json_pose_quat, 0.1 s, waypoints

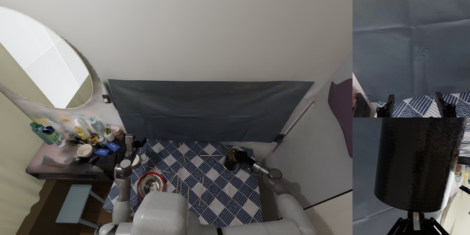R 495 -411 202, 70 69 -16, -71 68 -16, 9. L 576 245 244, 96 -11 -26, -11 -99 -1, 70. Camera -54 -62 1183, 66 4 -75, 3 -100 -3
{"right": {"position": [0.495, -0.411, 0.202], "rotation": [0.617, -0.346, 0.679, 0.196], "gripper": 0.009}, "left": {"position": [0.576, 0.245, 0.244], "rotation": [0.031, 0.792, -0.047, 0.608], "gripper": 0.070}}

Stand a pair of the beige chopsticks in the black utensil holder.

{"right": {"position": [0.495, -0.410, 0.202], "rotation": [0.618, -0.345, 0.679, 0.196], "gripper": 0.000}}
